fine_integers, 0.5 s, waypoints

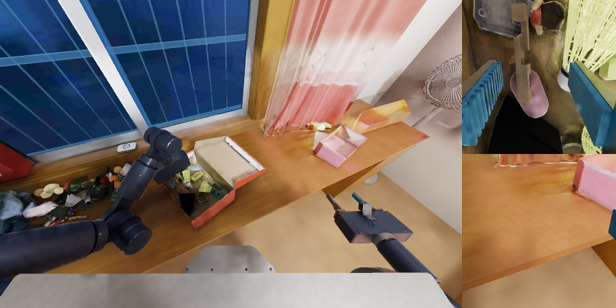R 379 -427 192, 93 1 -38, 2 -100 3, 91. L 517 254 68, 0 0 -100, 67 -74 0, 42. Base. Camera 152 -3 716, 64 -1 -77, 0 -100 1
37937,-42663,19236,25976,485,17494,9143,51719,25449,6823,-29284,-11323,-87,4240,0,0,0

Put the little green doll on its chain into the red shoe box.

37931,-42676,19235,25976,483,17490,9143,52440,27597,14919,-30106,-10589,324,4227,-7,2,2
